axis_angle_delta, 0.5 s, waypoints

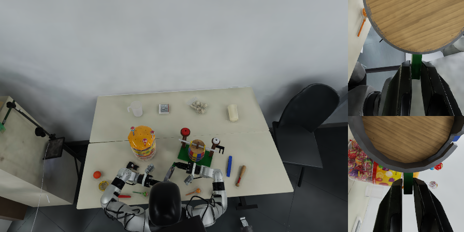R 271 -44 147, 29 96 1, -19 4 98, 9. L 171 30 124, -30 -95 -1, -20 5 98, 9. Camera -106 -13 1159, 57 -3 -82, -5 -100 0

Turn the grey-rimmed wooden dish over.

right position: -0.1 0.1 0.2; rotation: 0.82 -0.54 0.20 0.6; gripper: 0.0
left position: 0.0 0.2 0.0; rotation: 0.15 -0.66 -0.73 0.3; gripper: 2.3
